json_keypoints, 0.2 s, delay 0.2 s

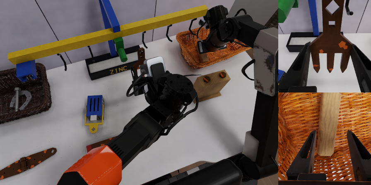R 472 -401 62, 39 -21 -89, -19 -97 15, 44. L 377 -64 223, 98 0 -21, 0 -100 -2, 56. Camera 89 50 655, 43 -16 -89, -34 -94 0
{"right": {"points": [424.7, -375.3, 169.1, 478.0, -369.6, 57.1, 466.1, -432.0, 66.6]}, "left": {"points": [260.0, -64.6, 248.2, 377.2, -102.4, 222.1, 377.4, -26.5, 223.5]}}

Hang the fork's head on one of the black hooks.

{"right": {"points": [404.9, -371.1, 221.5, 464.4, -365.7, 112.5, 452.3, -428.6, 122.1]}, "left": {"points": [267.7, -87.4, 235.2, 384.9, -104.7, 209.3, 385.0, -70.0, 209.8]}}
